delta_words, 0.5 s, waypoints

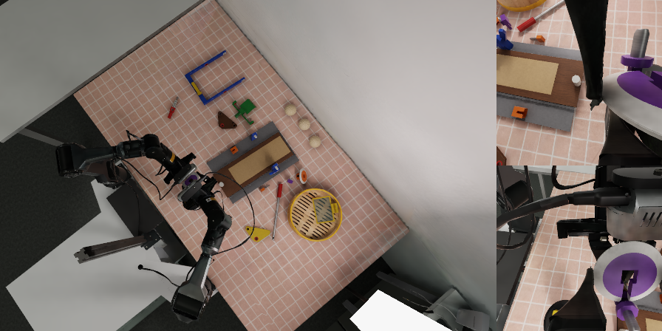R -202 1148 108, -51 60 61, 72 -8 68, 67. L -214 1204 130, 46 80 -37, -72 9 -69, 20. Camera 1400, 0 99 14, 100 0 0

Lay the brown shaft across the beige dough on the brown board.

R right 2 down 3 near 1 tipaway 0 close 41 L right 0 tipaway 0 close 20
